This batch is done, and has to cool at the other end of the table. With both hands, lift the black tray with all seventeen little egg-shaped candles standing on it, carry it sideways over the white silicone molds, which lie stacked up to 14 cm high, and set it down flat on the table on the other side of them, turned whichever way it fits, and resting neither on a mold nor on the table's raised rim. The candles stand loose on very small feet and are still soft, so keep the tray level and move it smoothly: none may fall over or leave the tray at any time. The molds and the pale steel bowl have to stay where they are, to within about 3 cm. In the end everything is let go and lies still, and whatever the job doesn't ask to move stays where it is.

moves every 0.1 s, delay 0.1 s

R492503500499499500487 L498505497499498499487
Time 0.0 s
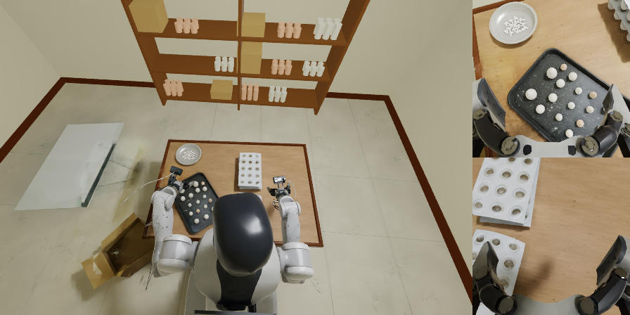C558 R564804391493557582599496512126e571802268 L417793397524556579595501470126e411788274

R483506501499498501487 L497510494498497498487
R473510502497496502480 L495514490496494497480
R468511502496495502486 L494516489494491496486
R466511502496494503479 L495516489493491495480
R465512502495493503486 L495515490493491495486
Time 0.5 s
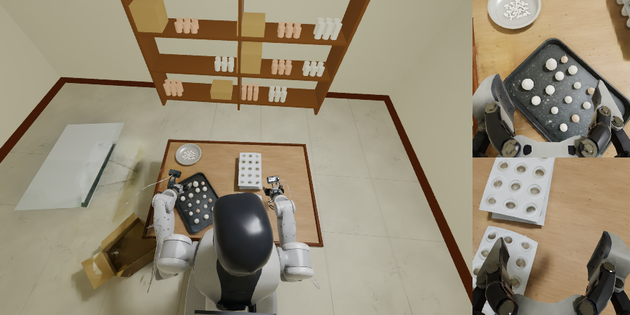C558 R549809392484562577598500520093e567802272 L414801392518562576598492483093e414789271

R466512502494493503480 L495514491494490495480
R465511502494492504486 L496513491494490495486
R465511502495492504479 L496513491493491495480
R466512502495492503486 L496512492494491495486
R466512502494492503480 L496511493494491495480
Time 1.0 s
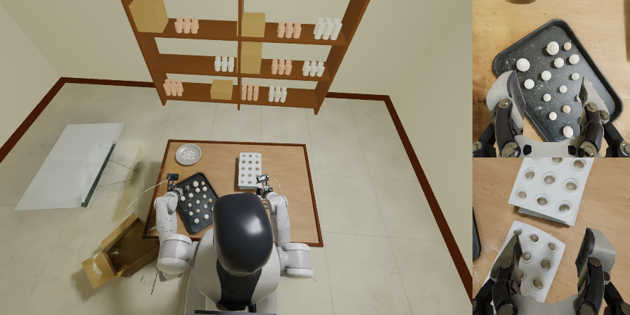C558 R533815392471567568595508532065e564803278 L411807388511569571599484501065e418790270

R466511502494492503486 L496512492494491494486e499500499
R466511502494492503479e498498518 L495512492494490495480e496499498
R466512502494492503486e499497519 L496514491493491496486
R468513502495492503480 L498514491493492495480
R467512502495493503486 L497513492493491495486
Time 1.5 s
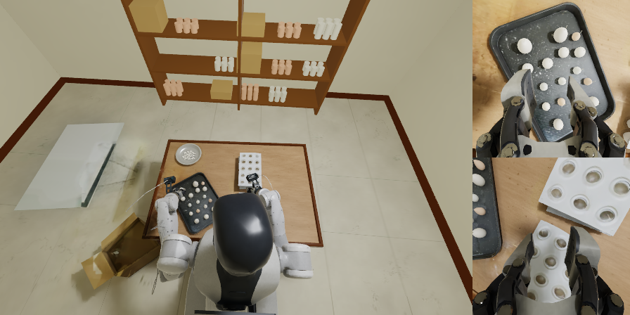C558 R516821394458571556588518543034e561802286 L409814383506577564595476520034e419790270

R466512502495494503492 L495513492494491495492e495498499
R465511502495493503500 L496513492494491495500e492497498
R466512502496494502500e493496517 L495517489493491496500
R467511503497495502500e494495516 L496517489493491495500
R467512502497495501500 L495519488493491495500
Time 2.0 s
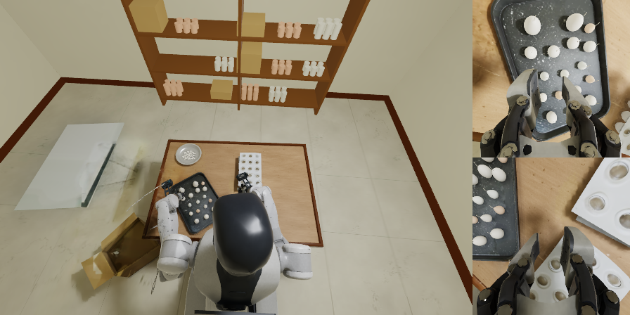C558 R498828395449573545582527551026e555800294 L406823378503584554587471541026e418790269

R466512502497496501500 L493519488494491495500e491496495
R466512502498498501500 L494519488495493496500e488495491
R467513502 L492521486495495498500
R467514501 L494521487497497498500
R467514501 L494521487
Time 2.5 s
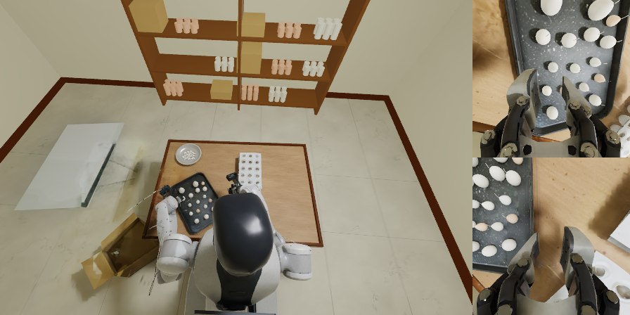C558 R482834396447573542581529552026e548797299 L403831373502588548581470551026e417789266

R468515501 L494521486e496496485
R468515501 L494521486e495495485
R471515501 L493520486
R475513500 L495517489
R481512501e496494511 L496514491
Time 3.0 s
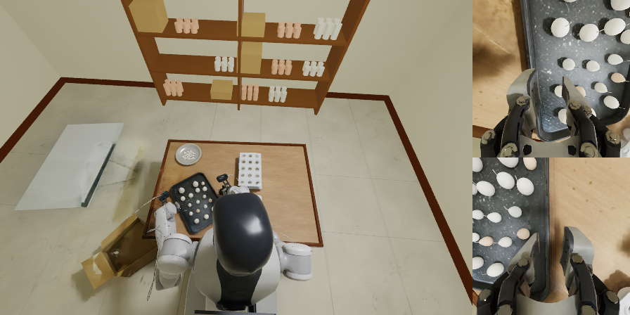C558 R467841397447573542580529552026e541794302 L400841367502588548581470551026e417788261

R485510501e499494511 L497511493
R490509501 L498509495
R491507500 L498508496
R491505500 L498507496
R494504501 L499505497
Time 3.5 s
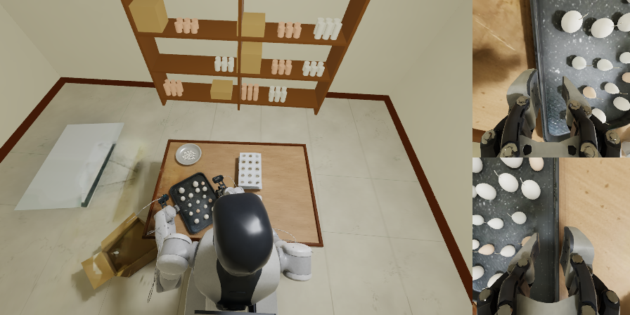C558 R461846398447574542580529552026e539792306 L399845365502588548580470551026e418787259

R496502501e504498507 L499503498
R497502501e505498507 L499503498
R498504502 L499504498
R496505500 L500505498
R495503500 L500504498
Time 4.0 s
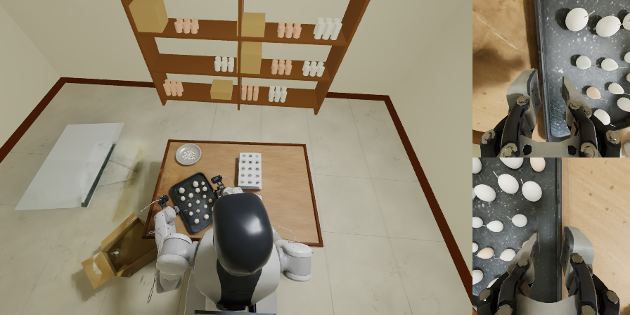C558 R460847398447574542580529552026e539791308 L398847364502588548580470551026e418787258

R497501500 L500502498
hold
hold
hold
Le487495497
Le474488494
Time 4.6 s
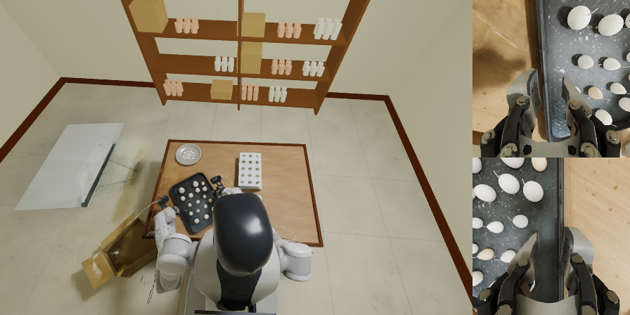C558 R459848398447574542580529552026e539790308 L398847364503588548580469552026e414786258

L499501499e467485495
L500502499e466482496
L500502498e463479497
L500502497e461476499
L500502496e460473501
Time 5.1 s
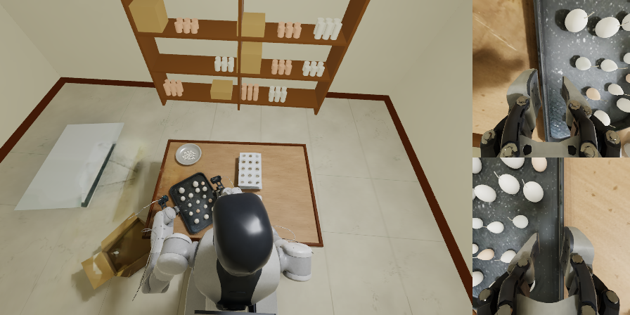C558 R459848398447574542580529552026e539790308 L398847365503587549580469551026e403779257

L499502496e459471504
L499503496e460469507
L499503496e461468510
L498503495e463467512
L497503494e465465514
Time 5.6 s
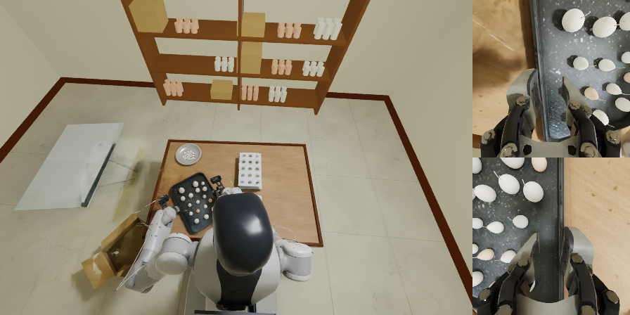C558 R459848398447574542580529552026e539790308 L399847365503587549580469550026e388768261

L496503495e466464517
L496503495e468464520
L495502496e471463522
L495501496e473463524
L494501496e476462526
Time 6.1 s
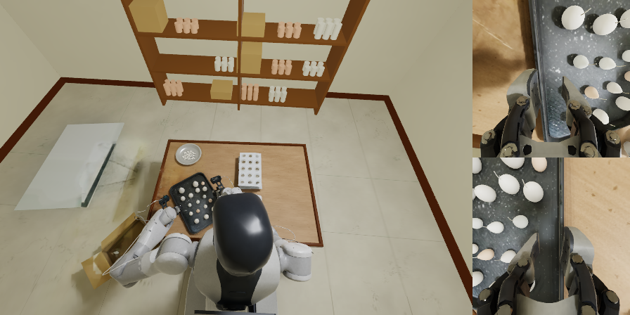C558 R459848398447574542580529552026e539790308 L400847365504587548581469550026e378757267

L494501496e478462528
L493501496e481462530
L491501495499498502500e484462531
L489501495499497502500e487462532
L488500495499497502500e489462533
